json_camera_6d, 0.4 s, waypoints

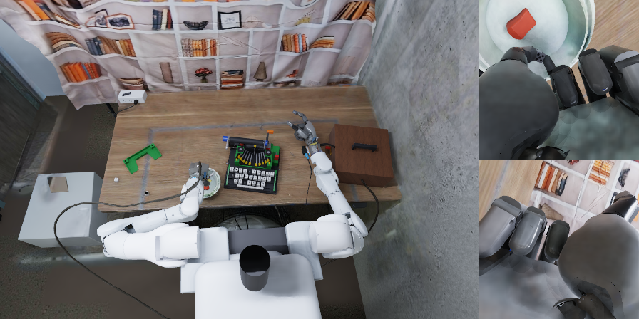R 248 -193 1420, -90 -41 14, -36 54 -76, 95, tips -60 -111 232, -64 -227 231, -14 -138 140, 5 -143 133, 20 -150 124. L -161 97 1404, -7 50 86, -33 -83 45, 11, tips -60 157 217, -61 177 217, -32 150 130, -9 154 129, 2 168 111. Camera 1332, -1 -47 -88
{"right": {"position": [0.248, -0.193, 1.420], "rotation": [-0.233, 0.733, 0.638, -0.363, 0.543, -0.757], "gripper": 0.095, "thumb": [-0.060, -0.111, 0.232], "index": [-0.064, -0.227, 0.231], "middle": [-0.014, -0.138, 0.140], "ring": [0.005, -0.143, 0.133], "little": [0.020, -0.150, 0.124]}, "left": {"position": [-0.161, 0.097, 1.404], "rotation": [-0.940, 0.258, -0.222, -0.334, -0.827, 0.452], "gripper": 0.011, "thumb": [-0.060, 0.157, 0.217], "index": [-0.061, 0.177, 0.217], "middle": [-0.032, 0.150, 0.130], "ring": [-0.009, 0.154, 0.129], "little": [0.002, 0.168, 0.111]}}

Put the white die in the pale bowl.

{"right": {"position": [0.248, -0.193, 1.420], "rotation": [-0.233, 0.733, 0.638, -0.363, 0.543, -0.757], "gripper": 0.095, "thumb": [-0.060, -0.111, 0.232], "index": [-0.064, -0.227, 0.231], "middle": [-0.014, -0.138, 0.140], "ring": [0.005, -0.143, 0.133], "little": [0.020, -0.150, 0.124]}, "left": {"position": [-0.160, 0.103, 1.415], "rotation": [-0.940, 0.257, -0.222, -0.333, -0.827, 0.453], "gripper": 0.003, "thumb": [-0.060, 0.157, 0.217], "index": [-0.061, 0.177, 0.217], "middle": [-0.032, 0.150, 0.130], "ring": [-0.009, 0.154, 0.129], "little": [0.002, 0.168, 0.111]}}
